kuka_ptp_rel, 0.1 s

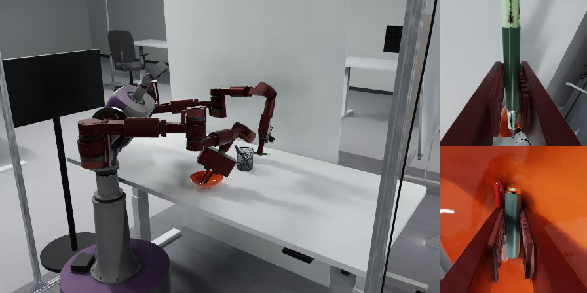R joints 32 101 -8 -53 117 101 -36, 355 -5 26, -49 -10 -87, 85 15 -50, 11. L joints -38 78 -8 -52 -122 83 -34, 608 84 145, -17 -58 -80, -5 -80 59, 10. Camera 602 -1715 827, -9 93 -34, 99 10 0

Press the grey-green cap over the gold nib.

R: PTP_REL {A1 0.39, A2 -0.08, A3 0.24, A4 -0.15, A5 0.23, A6 0.31, A7 0.19}
R: GRIP(0.0)
L: GRIP(0.0)
